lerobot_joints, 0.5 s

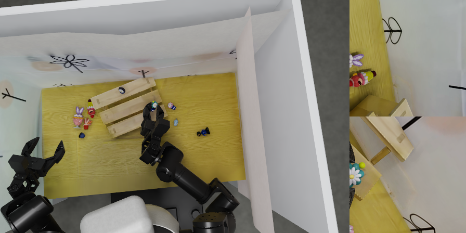R joints -6 -19 41 -116 -58 5 -69, 478 -83 147, 81 -10 -58, -37 -85 -38, 30. L joints 19 9 30 -154 -13 74 -54, 375 340 236, 79 -21 -58, -24 -97 2, 92. Camera 273 -161 1349, 12 -1 -99, -10 -99 -1
{"right_j1.pos": -5.7, "right_j2.pos": -19.0, "right_j3.pos": 41.5, "right_j4.pos": -116.0, "right_j5.pos": -58.1, "right_j6.pos": 5.4, "right_j7.pos": -68.6, "right_grip.pos": 33, "left_j1.pos": 19.4, "left_j2.pos": 8.9, "left_j3.pos": 29.6, "left_j4.pos": -154.0, "left_j5.pos": -12.8, "left_j6.pos": 74.4, "left_j7.pos": -54.3, "left_grip.pos": 100}

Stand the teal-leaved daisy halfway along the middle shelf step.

{"right_j1.pos": -6.1, "right_j2.pos": -16.9, "right_j3.pos": 51.3, "right_j4.pos": -106.9, "right_j5.pos": -39.5, "right_j6.pos": -3.3, "right_j7.pos": -59.3, "right_grip.pos": 0, "left_j1.pos": 19.4, "left_j2.pos": 8.9, "left_j3.pos": 29.6, "left_j4.pos": -154.0, "left_j5.pos": -12.8, "left_j6.pos": 74.4, "left_j7.pos": -54.3, "left_grip.pos": 100}
